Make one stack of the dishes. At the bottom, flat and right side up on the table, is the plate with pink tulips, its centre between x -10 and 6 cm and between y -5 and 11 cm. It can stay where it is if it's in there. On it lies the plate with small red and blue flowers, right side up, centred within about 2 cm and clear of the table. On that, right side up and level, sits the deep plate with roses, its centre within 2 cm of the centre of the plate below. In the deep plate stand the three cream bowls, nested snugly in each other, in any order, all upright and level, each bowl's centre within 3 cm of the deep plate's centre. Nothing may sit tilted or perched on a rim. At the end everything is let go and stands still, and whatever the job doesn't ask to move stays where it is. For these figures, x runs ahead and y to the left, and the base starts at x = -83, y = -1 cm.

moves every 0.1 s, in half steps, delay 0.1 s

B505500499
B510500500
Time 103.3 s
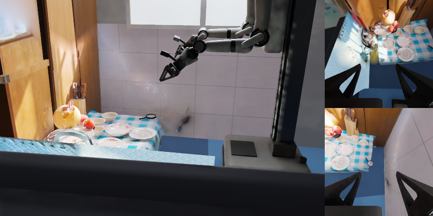C520 R520606776430566526516479596089e633554745 L498609636426567500517519597089e614554627

B515501501
B518501501
B519501500
B519501500
B519502500
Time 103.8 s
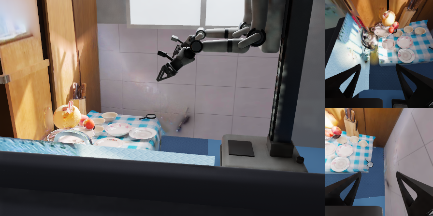C520 R515606777430566526516479596089e628554746 L492609637426567500517519597089e609554628

B519502501
B519502501
B519502501
B520502501
B520502501
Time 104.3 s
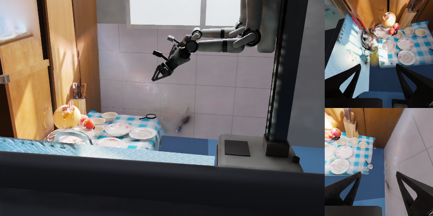C520 R509606777430566526516479596089e623554746 L487609637426567500517519597089e603554629

B520502500
B519502500
B519502501
B519502501
B519502501
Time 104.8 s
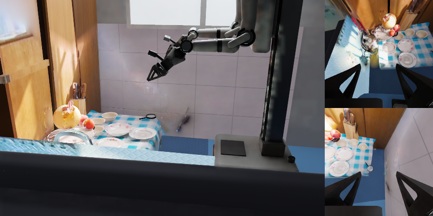C520 R503606778430566526516479596089e617554747 L481609638426567500517519597089e597554629

B519502501
B519502501
B519502501
B519502500
B520502500
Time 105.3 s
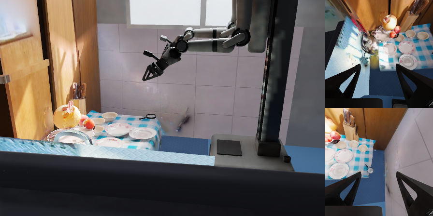C520 R497606778430566526516479596089e611554748 L475609638426567500517519597089e592554630

B520502501
B520502501
B519502501
B519502501
B519502500
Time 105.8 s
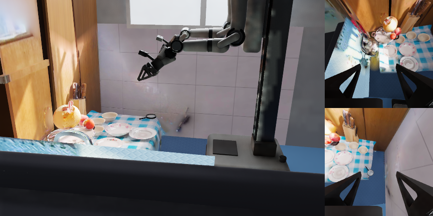C520 R491606779430566526516479596089e604554748 L469609638426567500517519597089e586554630

B519502501
B519502501
B519502501
B519502501
B519502500
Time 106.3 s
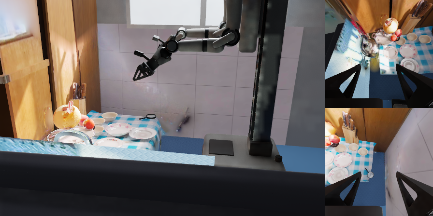C520 R485606779429566526516479596089e598554749 L463609639426567499516519597089e580554631

B520502500
B520502501
B520501501
B519501501
B519502501
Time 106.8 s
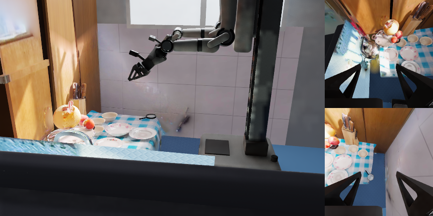C520 R478606779429566526515479596089e592554749 L457609639426567499516519597089e574554632

B519502500
B519502501
B519502501
B519502501
B519502501
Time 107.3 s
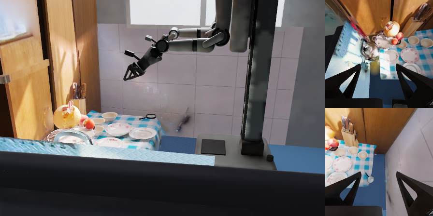C520 R472606780429566526515479597089e586554750 L451609640426567499516519597089e568554632

B520502500
B520502501
B520502501
B519502501
B519502501
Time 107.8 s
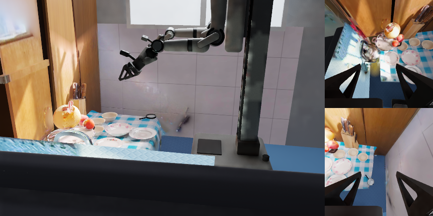C520 R466606780429566526515479597089e580554751 L445609640426567499516519597089e562554633

B519502501
B519502501
B519502500
B519502500
B519502501
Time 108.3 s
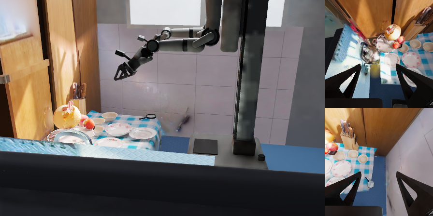C520 R460606781429566526515479597089e574554751 L439609640426567499516519597089e556554633

B519502501
B520502501
B520502501
B520502501
B519502501
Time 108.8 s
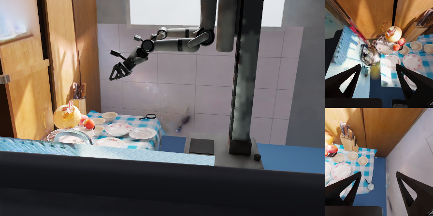C520 R454606781429566525515479597089e568554752 L433609641426567499516519597089e550554634

B519502500
B519502500
B519502501
B519502501
B519502501
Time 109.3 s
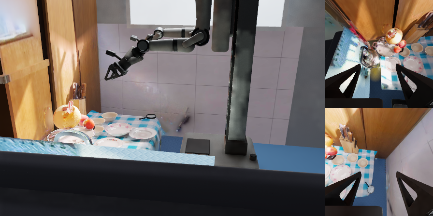C520 R448606781429566525515479597089e562554752 L427609641426567499515519597089e544554634

B519502501
B520501501
B520501500
B520501500
B519502501
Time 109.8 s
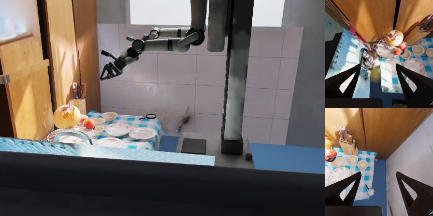C520 R441606782429566525514479597089e555554753 L421609642426567499515519597089e538554635

B519502501
B519502501
B519502501
B519502501
B519502501
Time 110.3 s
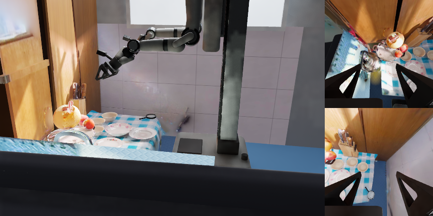C520 R435606782429566525514479597089e549554754 L415609642426567498515519597089e532554636

B519502501
B520502500
B520502500
B520502501
B519502501
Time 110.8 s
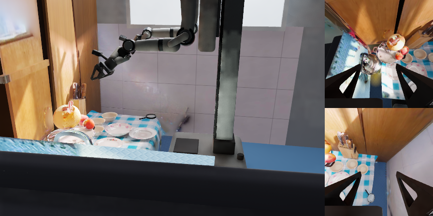C520 R429606783429566525514479597089e543554754 L409609642426567498515519597089e526554636

B519502501
B519502501
B519502501
B514502500
B509501500
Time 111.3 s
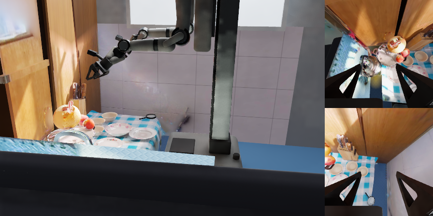C520 R423606783429566525514479597089e538554755 L403609642426567498515519597089e521554636

B505501500
hold
hold
hold
hold
R501510496498500498460 L506510499504498497460
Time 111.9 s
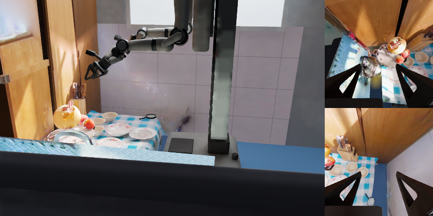C520 R422606783429566525514479597089e536554755 L403609643426567498515519597089e520554637

R502520490495500497460 L510520500508498497460
R503536481491498491460 L520540501513496494460
R502544473488498490474 L528556500519494491467
R499548466484498490490 L535566501523492491483
R498554460482496489500 L535568501525492490495
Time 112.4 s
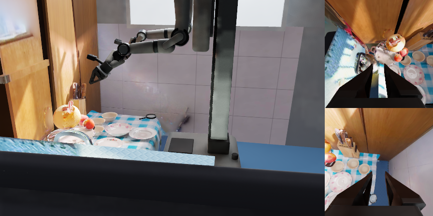C520 R424615780434572520513484598029e533553753 L407617642429570502511508599021e521555638

R500560458482496487500 L537570503527492490500
R498558460482498489500 L537570503527492490500
R494554458482498491500 L537568503527492490500
R494554460482496489500 L535568505527492490500
R494554462482496489500 L535566503525492490500
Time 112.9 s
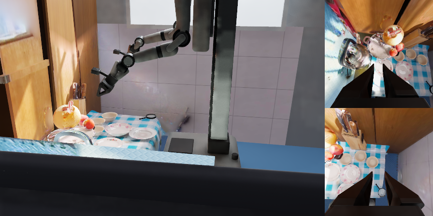C520 R426632770444583506509498600029e524549750 L416634641435574513504486599021e522556641

R493550467482498491500 L533566503525492490500
R491546469484498490500 L529560504525492490500
R488524472489498494500 L511530504516494496500
R482520462489496496500 L511530504516494498500
R479528453486496498500e475526465 L515542504522494497500
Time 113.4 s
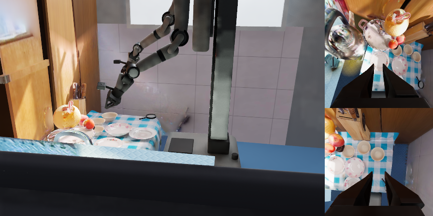C520 R428644765452588497509508599029e510541747 L423647642439576522497470595021e520557642

R489536465489496494500 L514540500516496496500
R505552465488498490500 L528556500515496492500
R499536478491498493500 L516538500512496496500
R496540474489498496500 L519548495516494496500
R495530482491498495500 L514534498512496496500
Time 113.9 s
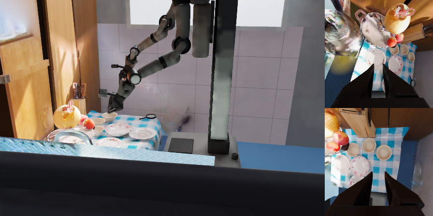C520 R427652760457590489508516598029e506547743 L427656642441576529491458590021e523567641

R500542474489498494500 L522550499515494494500
R497532480491498493500 L514534500510496497500
R500542472489498494500 L522548499515496494500
R493530483493500495500 L514536500512496496500
R500542474491500493500e494550487 L521550495515494494500
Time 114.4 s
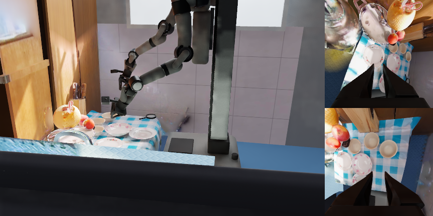C520 R428660755462591483508522597029e505555743 L431664642444575535486450585021e526577641

R497534480491498493500 L516536498510496497500
R498544476489498496500 L522548499516496496500
R498536488491498493500e489542492 L514536498512496496500
R505544479489498494500e492548489 L523552494513494494500
R495532481493498493500 L514538500510496497500
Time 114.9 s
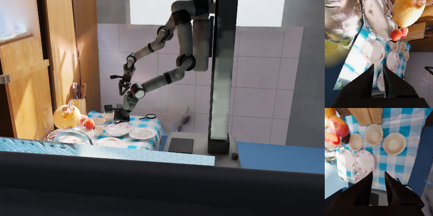C520 R430668752469592475509529595029e503564742 L435671642445573541481442579021e529588640

R497542468489498496500 L518550499515494494500
R491530479491498495500 L512538500512496496500
R500544474489498494500 L518552497515496494500
R495534481491498493500 L509536503512498496500
R500544472489498494500 L510552500515494494500
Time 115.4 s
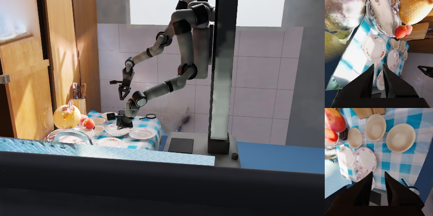C520 R431676747475591468511536593029e502573742 L439681641448571547475434571021e531601640

R491532481493498495500 L502536500510496499500
R498542472491498495500 L508554501515494494500
R495532479491498493500 L501536504512496498500
R502544471489500494500 L500554502515494494500
R493534481491498493500 L492534503510496499500
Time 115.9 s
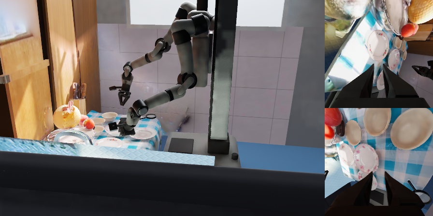C520 R431683743479590463512540591029e500582742 L440688641448568551470429564021e531612640

R500540474489498494500 L496548503513496494500
R494528485493498495500 L492530503510496499500
R491520491495498497500 L498530502508498497500
R492524485493498497500 L494530501508496499500
R495530482491498495500 L496540501512496496500
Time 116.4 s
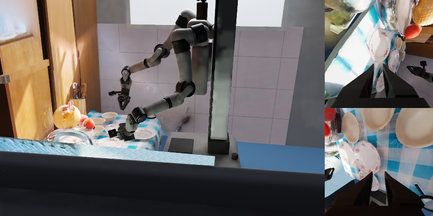C520 R430689739484588456514546588029e498592742 L439696641449565556466425557021e529624640

R503536481491498493500 L494540501512496496500
R502534484493498495500 L494536503510496497500
R495520491 L496528501506496497500
R497516490498500498500 L496522503506498499500
R498512488495498497500 L496516503506498499500
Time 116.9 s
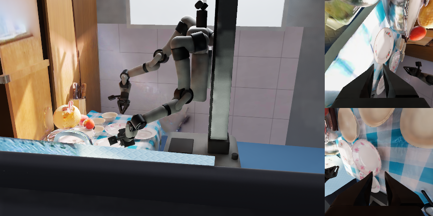C520 R431695737487587453515549586029e497598742 L439702642450564558463423552021e527631641

R498514486495498497500 L496518501506498499500
R498516488495498497500 L496522501506498497500
R500516490 L494518503506498499500
R499514492 L494514501
R499508494 L498510502
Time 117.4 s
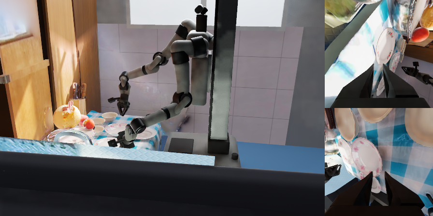C520 R431697735489586450515551585029e497602742 L438705642450562560461422549021e525636641

R499504494 L498504500
R499500494
R499500494
R497498496
R497498496
R497500496
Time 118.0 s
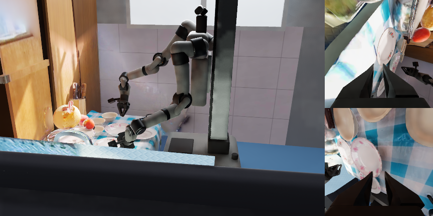C520 R431698735490586450515551585029e497603742 L438705642449562560461421548021e525637641

hold
hold
hold
hold
R499502504500502500500e504510501
R496506515500506502500e511520506
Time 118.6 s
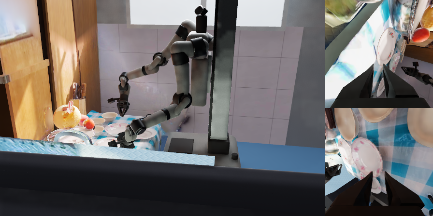C520 R431697734490586450515551584029e497604742 L438705642449562560461421548021e525637641

R496510529503510504500e520532511
R506520540505512503500e529544520
R510520529501510504500e540554524
R518516513498506502500e544554524
R525512502498502502500e546552523
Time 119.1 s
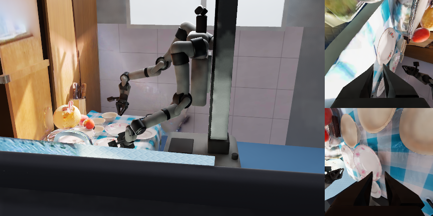C520 R428697737480584450517553583029e503612745 L438705642449562560461421548021e525637641

R526508486496498503500e546548521
R532512485496496499500e537536517
R527512494e524524511
R516508500e513514508
R507504503
